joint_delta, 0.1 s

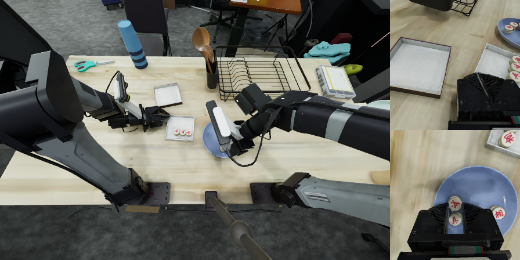R joints 32 81 45 -47 -22 -72, 166 -57 41, -11 38 -92, 96 27 0, 23. L joints 22 114 48 -33 72 93, 308 178 31, 31 -90 -30, -92 -36 12, 0. Camera 21 65 525, 40 -1 -92, 0 -100 2

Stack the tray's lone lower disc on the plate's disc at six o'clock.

R501511499501501507493 L502501495498485498500
